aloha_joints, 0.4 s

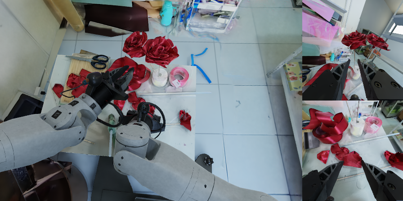R joints -54 -86 17 -80 88 14 -80, 449 74 51, 57 -6 -82, -10 -99 0, 54. L joints 16 -37 32 -90 -105 -35 -1, 557 142 172, 84 -50 -21, -42 -84 34, 27. Camera 269 41 734, 32 3 -95, 11 -99 1
[0.282, -0.654, 0.565, -1.571, -1.828, -0.613, -0.023, 0.33, -0.943, -1.509, 0.296, -1.403, 1.539, 0.241, -1.398, 0.66]

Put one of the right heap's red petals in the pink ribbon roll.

[0.282, -0.654, 0.565, -1.571, -1.828, -0.613, -0.023, 0.34, -0.878, -1.418, 0.349, -1.446, 1.597, 0.349, -1.336, 0.58]
